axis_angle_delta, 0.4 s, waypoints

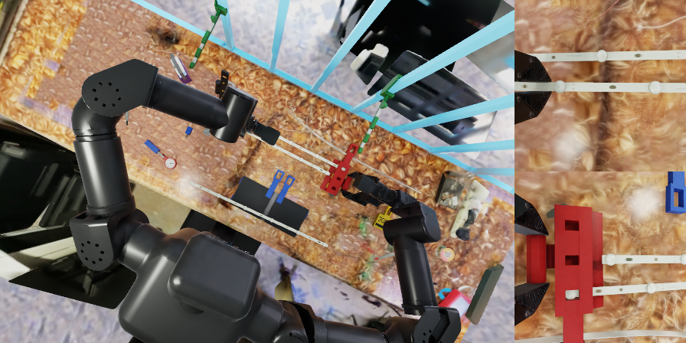R 422 -308 15, -3 35 -94, 100 7 0, 56. L 390 151 40, 0 2 -100, -100 -7 0, 11. Camera 295 32 996, -1 -1 -100, 52 -86 0

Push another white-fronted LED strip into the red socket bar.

right position: 0.0 0.0 0.0; gripper: 1.4
left position: 0.0 -0.1 -0.3; rotation: 0.61 0.66 0.44 0.1; gripper: 0.0
